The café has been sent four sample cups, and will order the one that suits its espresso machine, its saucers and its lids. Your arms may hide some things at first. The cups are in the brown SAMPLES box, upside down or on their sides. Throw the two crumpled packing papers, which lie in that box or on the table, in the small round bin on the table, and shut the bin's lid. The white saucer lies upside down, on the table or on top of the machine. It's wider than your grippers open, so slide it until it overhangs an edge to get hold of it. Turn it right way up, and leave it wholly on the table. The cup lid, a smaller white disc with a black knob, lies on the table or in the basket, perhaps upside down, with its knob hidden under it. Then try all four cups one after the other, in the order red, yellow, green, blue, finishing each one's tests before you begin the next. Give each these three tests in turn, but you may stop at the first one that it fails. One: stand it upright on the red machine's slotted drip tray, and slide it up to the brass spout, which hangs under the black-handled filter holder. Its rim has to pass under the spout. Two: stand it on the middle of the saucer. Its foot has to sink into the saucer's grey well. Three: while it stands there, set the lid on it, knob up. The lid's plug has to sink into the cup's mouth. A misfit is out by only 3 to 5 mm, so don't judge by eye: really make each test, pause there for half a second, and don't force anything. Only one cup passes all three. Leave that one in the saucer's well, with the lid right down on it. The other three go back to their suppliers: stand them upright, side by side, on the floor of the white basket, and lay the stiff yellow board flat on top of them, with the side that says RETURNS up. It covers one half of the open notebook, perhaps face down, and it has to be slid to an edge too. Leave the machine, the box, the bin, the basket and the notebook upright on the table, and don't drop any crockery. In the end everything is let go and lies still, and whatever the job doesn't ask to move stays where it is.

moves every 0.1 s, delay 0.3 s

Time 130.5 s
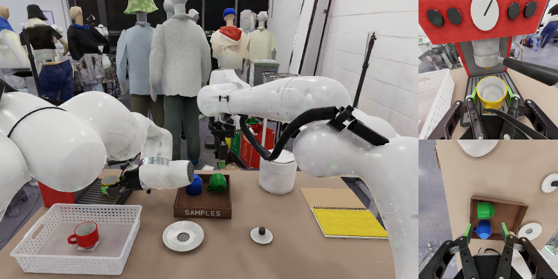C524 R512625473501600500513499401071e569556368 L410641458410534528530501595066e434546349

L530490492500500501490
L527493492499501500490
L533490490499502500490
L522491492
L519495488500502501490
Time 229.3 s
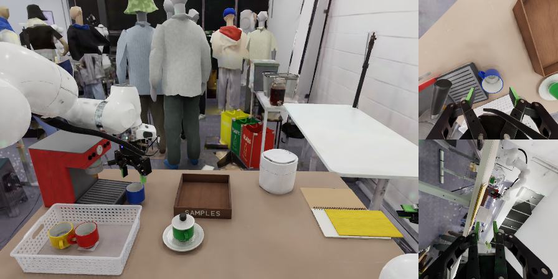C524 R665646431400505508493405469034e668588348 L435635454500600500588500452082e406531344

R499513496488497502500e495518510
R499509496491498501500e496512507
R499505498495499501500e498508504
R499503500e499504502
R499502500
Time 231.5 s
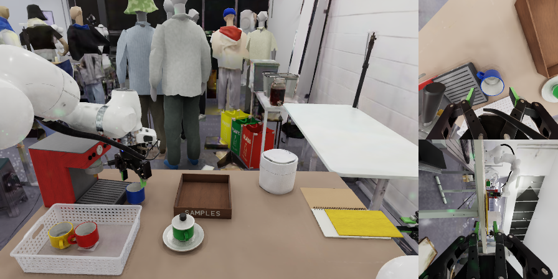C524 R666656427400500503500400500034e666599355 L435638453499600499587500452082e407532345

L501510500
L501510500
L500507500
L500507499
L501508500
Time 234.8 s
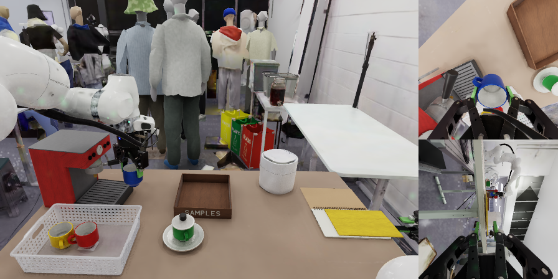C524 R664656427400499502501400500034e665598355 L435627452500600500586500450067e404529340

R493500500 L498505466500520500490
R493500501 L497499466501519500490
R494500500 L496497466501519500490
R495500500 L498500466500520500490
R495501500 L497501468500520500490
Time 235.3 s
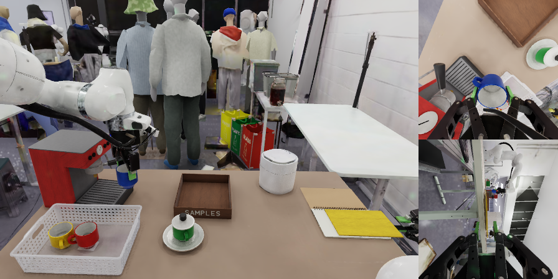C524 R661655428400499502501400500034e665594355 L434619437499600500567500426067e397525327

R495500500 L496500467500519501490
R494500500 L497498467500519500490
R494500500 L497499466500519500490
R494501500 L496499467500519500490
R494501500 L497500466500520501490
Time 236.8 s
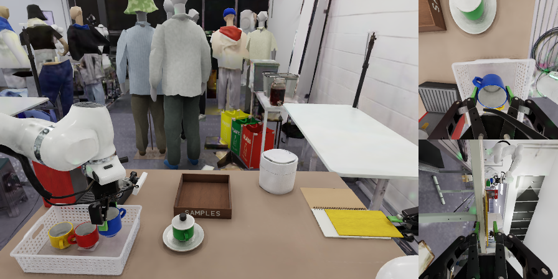C524 R655655428400499503501400500034e663588356 L431636400499600500498500400067e381524301

R498500500 L500512502
L500508502
R499500500 L500504501
R498500500 L500505502
R497500500 L500505502
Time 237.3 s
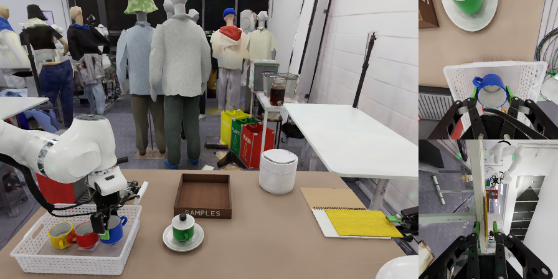C524 R654655428400499503501400500034e662586356 L431643400499600500498500400067e383523305

R496500500 L500507502
R497501500 L500507501
R498500500500500500466 L500504501500501500515
R499500500500500500466 L500501501500501500515
R499500500500499500469 L500499502500500500515
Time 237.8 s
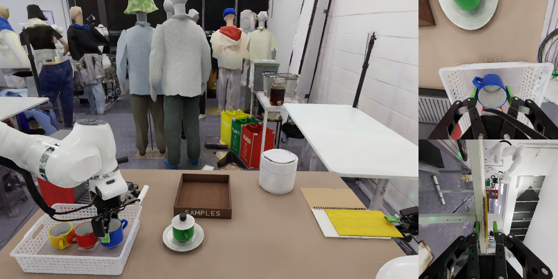C524 R653655428400500503500400500034e662586356 L431646400499600500498500400067e384523306

R498499500500499500479 L500499501500500500509
R498499500500499500488
hold
hold
hold
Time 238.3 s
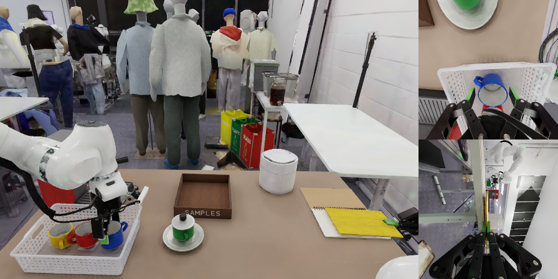C524 R653655428400500503500400500005e662585357 L431646400499600501497501400082e385523307

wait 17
R498485500 L500495500
R498470500 L500490500
R498471500 L500490500
R496476502503501499497 L499492499
R490477502506501501497 L499493499
R485468502508501500497 L500491499
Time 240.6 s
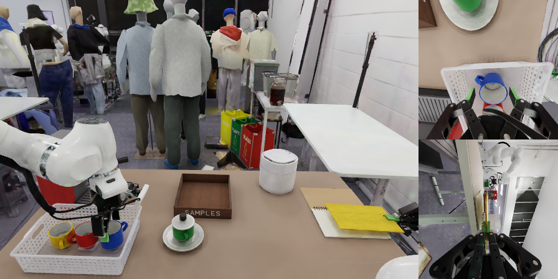C524 R652650428400499501501400500004e661582356 L431645401499600501497501400082e384523306

R493477502505501498497 L500492499
R487484502508501498497 L498492499
R478488504513500500496 L498489499500499500500
R476486505512500499497 L498487499
R477481505512500497497 L497486498500498500500
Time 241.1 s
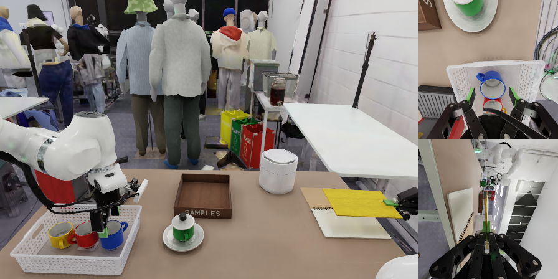C524 R647636429400501502499401489004e656568354 L431641401499600500497500400082e383523303

R478481504514501498497 L495486499
R479485503512501499497 L495486499500498500500
R477485505512501499496 L496485498
R476482506515500499496 L496486498500498500500
R478484505512500499497 L496487499
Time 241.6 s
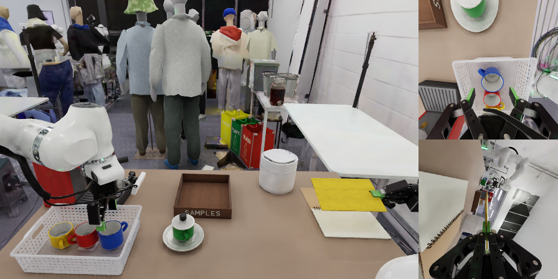C524 R636628431400502501498405468004e651559352 L430635401499600500499500400082e381524301

R478484505512501498497 L492489498500496500500
R477482505515501499497 L488492497500495500500
R479485504512501499497 L489493497501495500500
R476485505512500498497 L488492497501495500500
R476484506515500498497 L487493497501495500500
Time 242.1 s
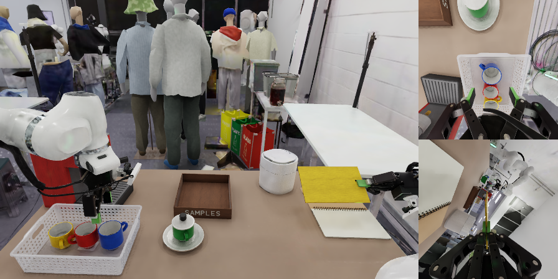C524 R622619434400504501496417444004e643549349 L427628400500600500504500400082e379525296

R477486504512500499496 L487494498500496500500
R475487505512501498497 L488494497500495500500
R474488505515501499497 L488494497501494500500
R476490505512500499497 L488494498501495500500
R474490505512499498497 L487494497501496500500
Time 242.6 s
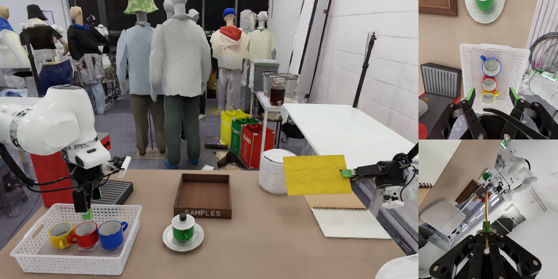C524 R609612436400507501495431428004e636542347 L422624399500600501511501401082e377526292

R474490506514500498497 L487495497500495500500
R475491505512500499497 L488496498500495500500
R472492505512500498497 L488495497500495500500
R472492506515499499497 L487495497501495500500
R474493505513500498497 L488495497501495500500
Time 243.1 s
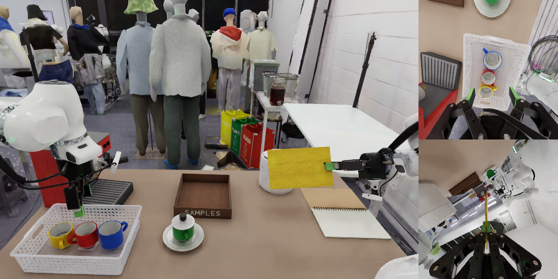C524 R594606438400509501495452412004e628536344 L415621398501600501521501402082e376527287

R472492505512500498497 L487495497501495500500
R472491505514500498497 L487495497500495500500
R474493504512499499497 L488496498500495500500
R473494506512499499497 L488494497501495500500
R473492506515499499497 L487494497501495500500
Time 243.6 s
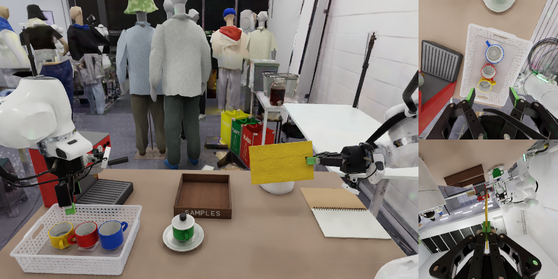C524 R579602440401511501496475403004e621532342 L410619397502600502530501405082e375529283

R474493506513500498497 L487495497501495500500
R471493505512500498497 L487496497500495500500
R471492505514499499497 L488496498500495500500
R473495504512499499497 L488496498500495500500
R472496504512499498497 L487494497501495500500
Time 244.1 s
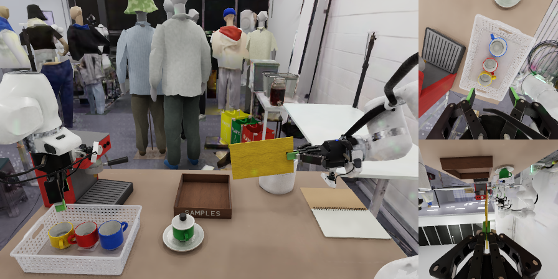C524 R564599442401514501499498400004e614530340 L404616396502600502539501408082e375531279

R471495503515499498497 L487495496501495500500
R472496503513499499497 L488495497501495500500
R471498502512499498497 L488496497500495500500
R471498502514499498497 L488495498500495500500
R472498502512499498497 L488495498500495500500
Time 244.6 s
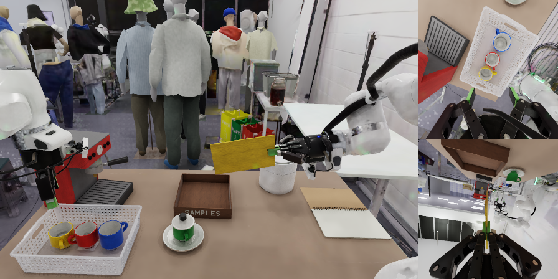C524 R550597443401516501502520402004e608528338 L399613396502600503546501411082e375532276

R470499501512499498497 L487494497501495500500
R471499501514498499497 L487495497501495500500
R472500501512498499497 L488495497501495500500
R469501500512498498497 L488496497500495500500
R469500501514498498497 L488495498500495500500
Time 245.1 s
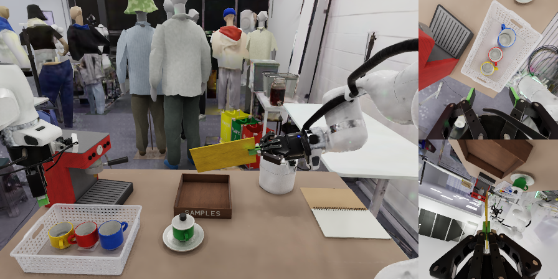C524 R532596442402519501508544410004e602527336 L392611395503600504554501416082e376533273

R471499501513499498497 L488495498500495500500
R470500500512499498497 L487495497500495500500
R470500499513498498497 L488495497500495500500
R469501498513498499497 L487495498501495500500
R469502497512498499497 L488495497501495500500
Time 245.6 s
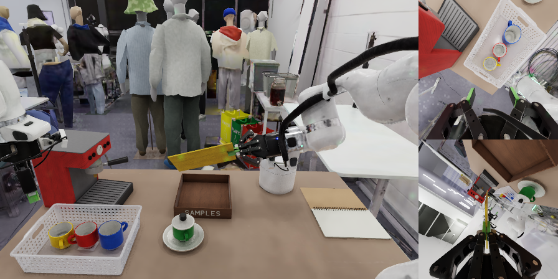C524 R516597441403523501514563423004e599527336 L387608394503600504562501421082e377534271

R470503495512498499497 L489495497500495500500
R467504493512498498497 L488495497500495500500
R479501497508499499497 L492497499500497500500
R481501494507499499497 L492498498500497500500
R479502492509498500497 L491497498500496500500
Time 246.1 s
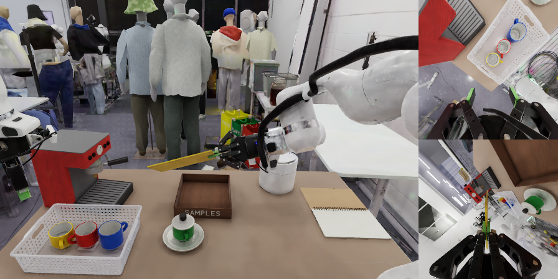C524 R499599437403526501520578440004e595527336 L381605393504600505569501427082e378535269

R468505486510498499497 L487495497501495500500
R476504491507500499497 L491496498501497500500
R482503492506500499497 L492497497500497500500
R480504488507498499497 L491497498500496500500
R470506482508498498497 L488496498500495500500
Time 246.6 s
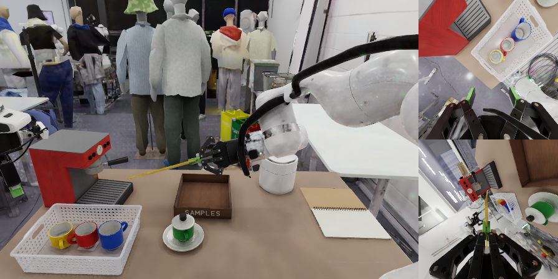C524 R485602431404528501524585453004e592527336 L377603392504600506573501432082e379535268

R478504489506499499497 L492497499500497500500
R482503491506500500497 L492497498500497500500
R480505489507498500497 L490496498500496500500
R470507482508498499497 L487495497500495500500
R478504489506499499497 L492497498500497500500
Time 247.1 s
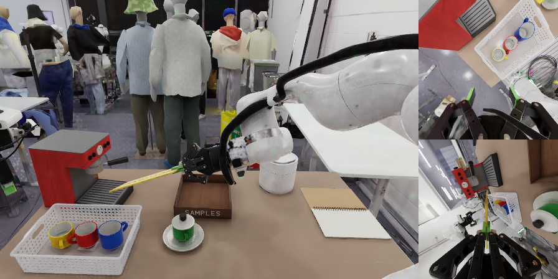C524 R474605423405531501528589464004e589527335 L373602392504600506577500436082e380535267

R481502492506500500497 L493498499500497500500
R479504490507499500497 L492498499500496500500
R469507482508498499497 L490496498500496500500
R478503489506499499497 L493497498
R481501492506500499497 L494498499500498501500
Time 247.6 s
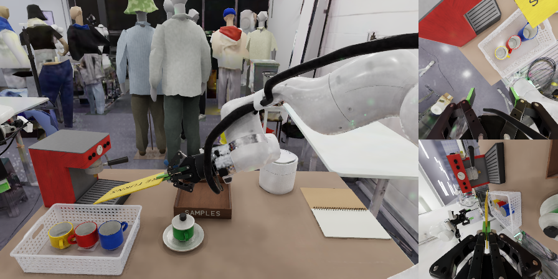C524 R463608415405532501531592476004e587528336 L369600391505600507581500442082e381535267

R480503491507499500497 L493499499500497501500
R475505486506499499497 L493498499
R479504491505499499497 L494499499500498500500
R490500500503500500497 L496499500
R491500498502500501497 L496500499500498500500
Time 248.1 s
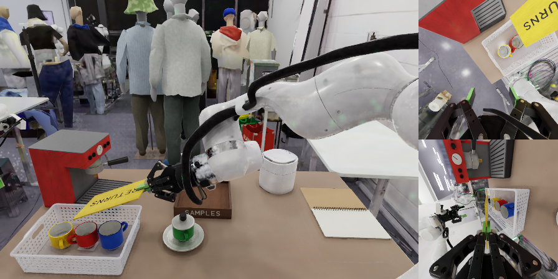C524 R452611407406534502534593488004e584529340 L366598390504600507584500445082e382535267

R492500498503500500497 L496499499
R490500497503500500497 L495499499
R491499499 L496499499500499500500
R493500501502500501497 L496499499
R494500501 L497500499500498500500
